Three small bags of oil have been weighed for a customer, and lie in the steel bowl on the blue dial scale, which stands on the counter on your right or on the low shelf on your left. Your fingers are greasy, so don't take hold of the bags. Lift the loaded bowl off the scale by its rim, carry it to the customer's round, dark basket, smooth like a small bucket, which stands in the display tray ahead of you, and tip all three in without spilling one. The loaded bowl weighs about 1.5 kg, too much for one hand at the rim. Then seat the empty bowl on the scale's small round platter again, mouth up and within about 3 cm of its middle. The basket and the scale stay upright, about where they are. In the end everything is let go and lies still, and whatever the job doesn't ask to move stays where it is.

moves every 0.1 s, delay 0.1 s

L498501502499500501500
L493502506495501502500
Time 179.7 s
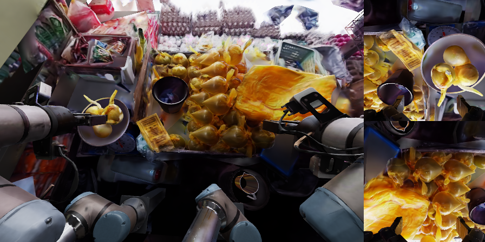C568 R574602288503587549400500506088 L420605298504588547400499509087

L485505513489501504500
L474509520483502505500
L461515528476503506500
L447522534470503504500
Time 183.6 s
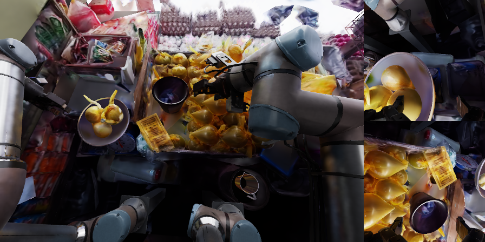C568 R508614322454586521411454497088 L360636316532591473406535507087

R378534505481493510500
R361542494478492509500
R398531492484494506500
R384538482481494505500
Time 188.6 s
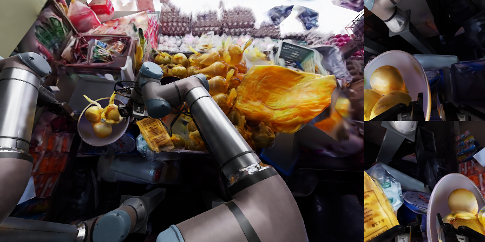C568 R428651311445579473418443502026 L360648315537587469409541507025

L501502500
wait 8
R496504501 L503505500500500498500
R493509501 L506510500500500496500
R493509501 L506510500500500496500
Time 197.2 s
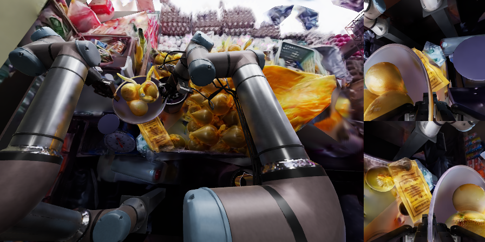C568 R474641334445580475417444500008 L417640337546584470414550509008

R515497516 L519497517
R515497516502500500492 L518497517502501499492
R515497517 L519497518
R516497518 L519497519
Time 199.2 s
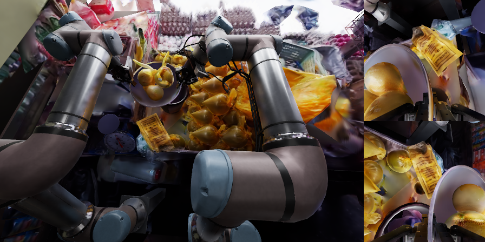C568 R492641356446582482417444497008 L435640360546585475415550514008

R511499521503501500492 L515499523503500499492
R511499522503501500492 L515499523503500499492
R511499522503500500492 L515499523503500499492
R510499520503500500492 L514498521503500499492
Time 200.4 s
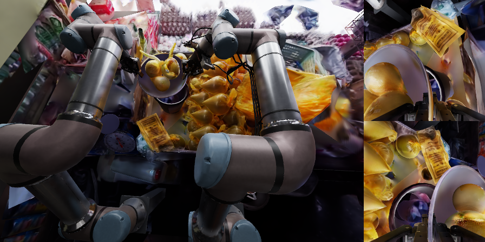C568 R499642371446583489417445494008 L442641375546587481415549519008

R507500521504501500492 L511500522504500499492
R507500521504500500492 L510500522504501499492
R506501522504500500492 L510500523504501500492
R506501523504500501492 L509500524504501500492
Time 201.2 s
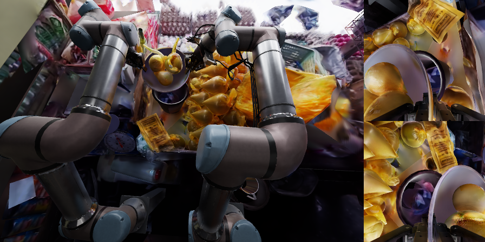C568 R503644382446584494417446491008 L445642386546588486415548523008

R504501522505501500492 L508500523505500499492
R503501522505501500492 L507500523505500500492
R503501523505500500492 L507500524505500500492
R503502523505500501492 L506500525505501500492
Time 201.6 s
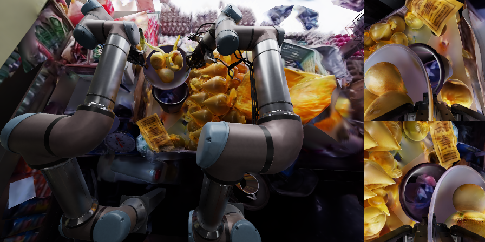C568 R504645387446584498416446490008 L447643392546588489415547524008

R502502524505500501492 L506501525505501500492
R502502524505500501492 L506501525505501500492
R502501524505501500492 L506501525505501499492
R502501522505501500492 L506501523505501499492
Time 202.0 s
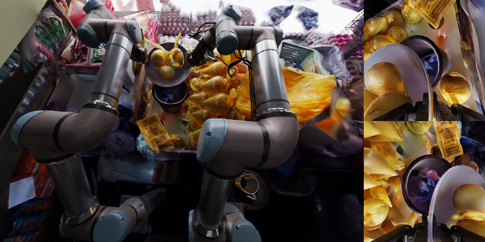C568 R504646392446584500417446488008 L447644397546589492415546526008

R501501521505501500492 L505501522505501499492
R500501519505500500492 L504500520505501500492
R500501518505500501492 L504500519505501500492
R499501517504500501492 L503500517504501500492
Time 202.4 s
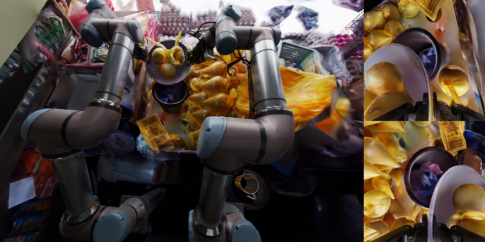C568 R505647397446584504416447487008 L448645402546589495416545528008

R499500515504500501492 L503500516504501500492
R499500514504500500492 L503499514504500500492
R499499512504500500492 L503499513504500500492
R499499511503500500492 L502499512503500500492
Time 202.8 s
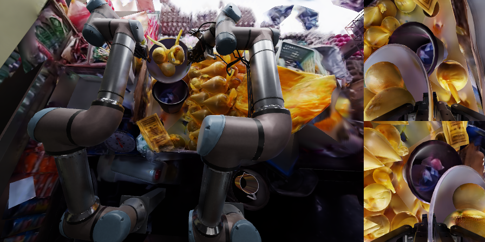C568 R505648400446584506416447485008 L448645406546589497416544530008

R499499510 L502499511
R498499509502500500492 L502499510502500499492
R498499508502500501492 L502499508502501499492
R498499507 L502499507
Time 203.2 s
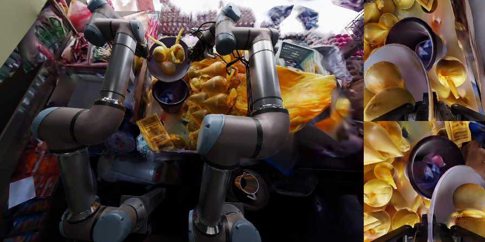C568 R505648403446584508416447485008 L448646408546589499416544531008

R498499507502500501492 L501498507502501500492
R498498506 L501498506
R498498506502500500492 L502498506502500500492
R498498505 L502498505
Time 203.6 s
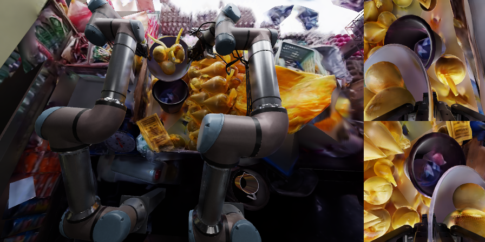C568 R505649404446583509417447484008 L448646410546589500416543532008

R498498505 L502498505
R498498505502500500492 L502498505
R498498504 L502498505502500499492
R498498504 L502498505
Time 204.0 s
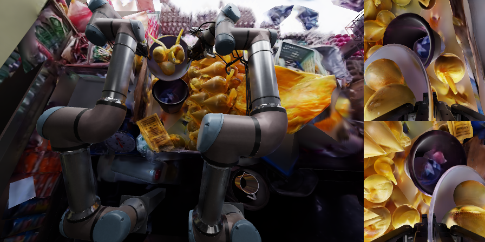C568 R505649405446583510416448484008 L448646411546589501416543532008

R498498504 L502498505
R498499504502500500492 L502499505
R498499504 L502498505
R498498504 L502498505502500500492
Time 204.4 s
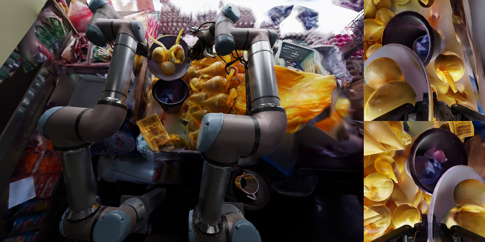C568 R505649406446583511416448484008 L448646412546589501416543533008

R498499503 L501498504
R498499502 L501498502
R498498502 L501498502
R498498501 L502498501
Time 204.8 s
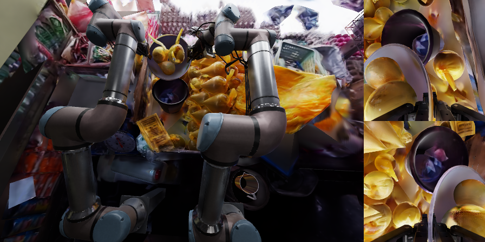C568 R505649407446583511416448483008 L448646413546589502416543533008

R498497501 L502497500
R498497500 L502497500
R498497500 L502496500
R498497500 L502496500
R498497500 L502496500
R498497500 L502496500
R498497500 L502496500
R498497500 L502496500
R498497500 L502496500
R498497500 L502496500
R498496502509500500492 L502493501509501499492
R498495505517500500492 L501491503517501499492
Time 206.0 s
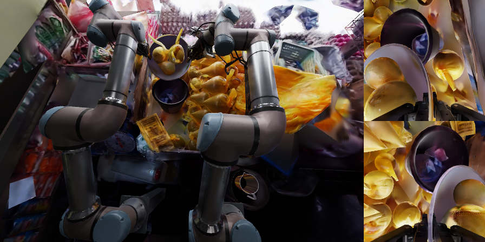C568 R505650407446583512416448483008 L448647413546589503416542533008

R498494506525500500492 L501489503525501499492
R498491506531500500492 L502487502530500499492
R498492504533500500492 L502488499533500500492
R499492502534500500492 L502488497534500500492
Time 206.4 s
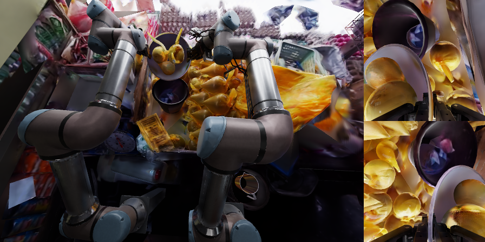C568 R505650409446579528416453473008 L448646414546586520416535541008

R499491499535499500492 L502487494535500499492
R498490497535499500492 L502487491535500499492
R498489493534499500492 L502487487533500499492
R498488489531500500492 L502487485531500499492
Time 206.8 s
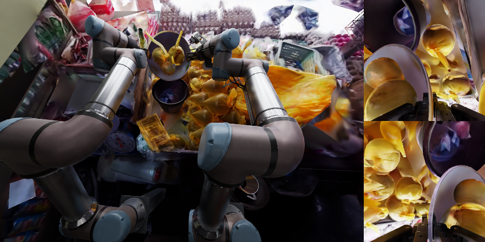C568 R505649410446568549416462461008 L448644413546577544416522549008

R498488487527500500492 L502487483527501500492
R499488487523500499492 L502489483523500499492
R499488487520499499492 L502490483520500499492
R499488488517499499492 L502491485517500498492
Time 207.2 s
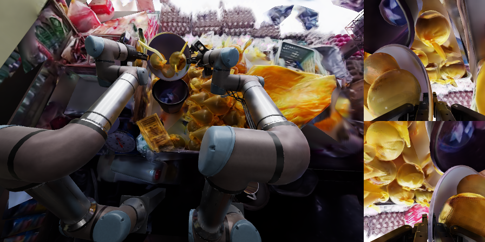C568 R505648407446555564416473453008 L448642409546565561416510553008

R499489489515499499492 L503492486515500498492
R499489490514499499492 L503493487513500498492
R499490491512499499492 L502493489511500498492
R499491491510499499492 L502494490510500499492
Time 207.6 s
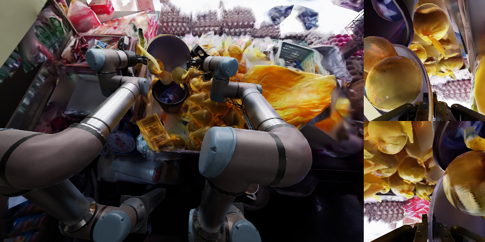C568 R505647405447549569416478450008 L448641406547558567416506554008

R498491492509499499492 L502494491508500499492
R499493492507500499492 L502495491507500499492
R499493493507500499492 L502495492507500499492
R499493493506500499492 L502496492506500499492
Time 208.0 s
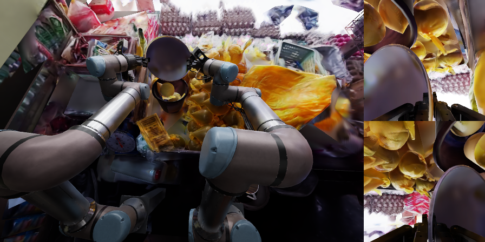C568 R505646403447544572416482449008 L448641404547553571416503554008

R499494494505500499492 L503496493505501499492
R499494495505500499492 L503496494505501499492
R499494495504500499492 L503496494504501499492
R499494495504499499492 L503496495504501499492
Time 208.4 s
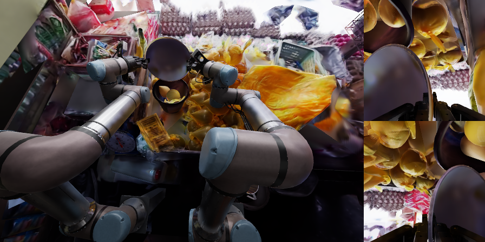C568 R505645402447542574416485448008 L447640403547550573416501554008

R499494495504499499492 L503496495504501499492
R499494496504499499492 L503496495504500499492
R499495496504499500492 L503496495504500499492
R499495496504500500492 L503496495504500499492
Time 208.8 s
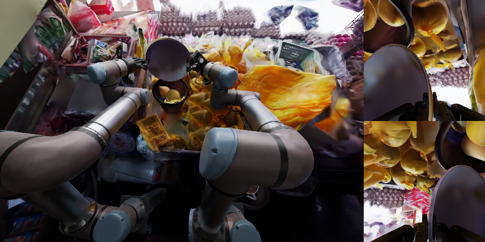C568 R505644401447540575416487447008 L448640402547547574416500554008

R499495496504500500492 L503497495504500499492
R498496495504500500492 L502497495503500499492
R499496495504500499492 L502497495503501500492
R499496495503500499492 L503497495503501500492
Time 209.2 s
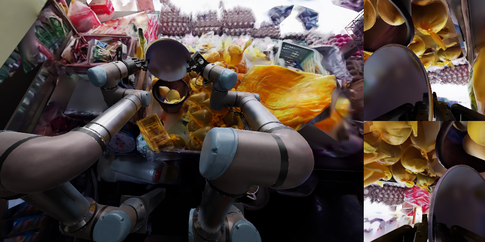C568 R505644400447538576416489447008 L447640401547545576415499553008

R499497496 L503497496
R499497497 L503497497
R499496498 L503497498
R499496499 L503497499
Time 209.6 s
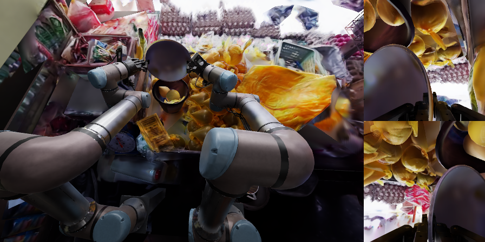C568 R505644399448537577416490447008 L448640400548544576416498554008

R498496499 L503497499
R498496499 L503497499
R498497499 L502497499
R498497499 L502497499
R498497499 L502497499
R498497499 L502497499
R498497499 L502497499
R498497499 L502497499
R498497499 L502497499
R498497499 L502497499
R498495494495499500492 L502496495495500499492
R497493488489499500492 L501494490488500499492
R496491484485499500492 L500493487484500499492
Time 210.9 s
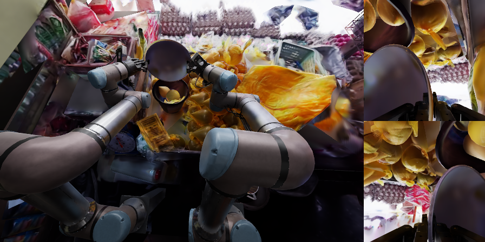C568 R505643399448540575416488447008 L447640399548547575416500554008

R495490480482500500492 L499492483481501499492
R493490478480500500492 L497491481480501499492
R492490476479500500492 L496492480479501499492
R493491480483500500492 L497493483483500499492
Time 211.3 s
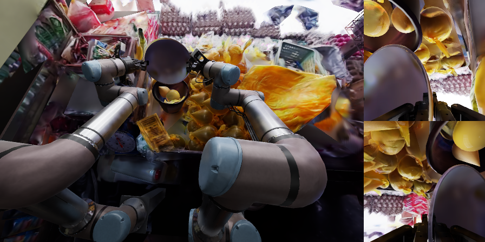C568 R504642394448552568416480450008 L447639395548558566416510553008

R492491480484499500492 L496492482484500499492
R491491479485499499492 L495493482485500499492
R490491478484499499492 L494493480484500499492
R489492478484499499492 L493493480484500500492
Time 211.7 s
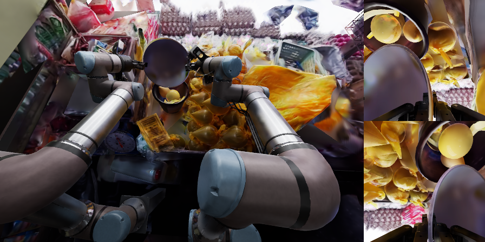C568 R503641390448560561416474453008 L445638391548565558416516551008

R488492477484499500492 L492494479484500500492
R487493477485500500492 L491494479484500500492
R487493476485500500492 L491494479485500500492
R486493476485500500492 L490494478485500499492
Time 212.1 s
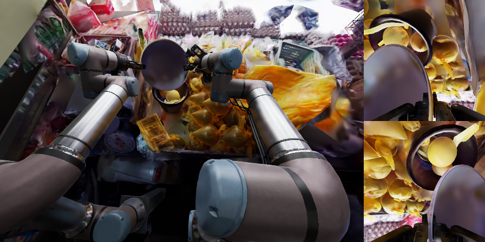C568 R500640384448568551416467457008 L443638386548574548415524548008

R488493479487500500492 L492495480487501499492
R487494479487499500492 L491495480488501499492
R487494479488499500492 L491495480488501499492
R486495479488499500492 L490495480488500500492
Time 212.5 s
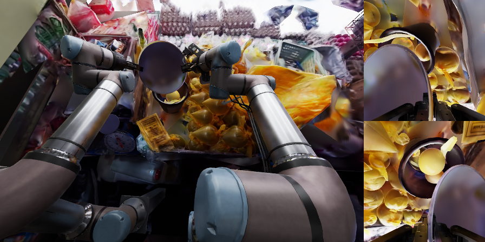C568 R497640379448574543416463461008 L440637381548579539416529545008

R485495478488499500492 L489495480488500500492
R485495477488499500492 L489496479488500500492
R486495480490500500492 L490496482490500500492
R486495480490500500492 L490496482490500499492
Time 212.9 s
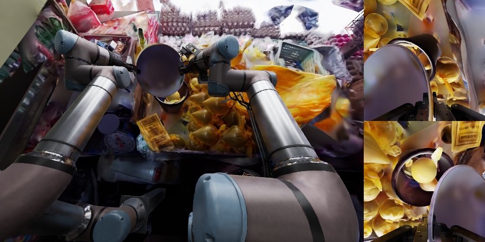C568 R495640375448577536416459465008 L437637377548582532415533542008

R485495480490500500492 L489496482490500499492
R484495480490499501492 L488496481490500499492
R484496479490499501492 L488496480490500500492
R483496479490499501492 L487496480490500500492
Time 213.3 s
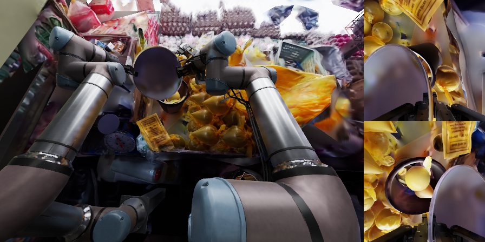C568 R491639369447580528416456469008 L434637372548585524415537538008

R483496478490499500492 L487497480490500500492
R485496481491500500492 L489497482491500500492
R485496481492500500492 L488497482492500500492
R484496481492500500492 L488497482492500500492
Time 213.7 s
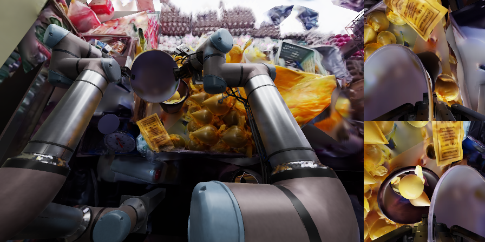C568 R488639365447582522416453472008 L431638368547586518415539535008

R483496480492499500492 L487497481492500499492
R482497480492499500492 L486497481492500499492
R482497480492499501492 L486497481492500499492
R482497479492499501492 L486497481492500500492
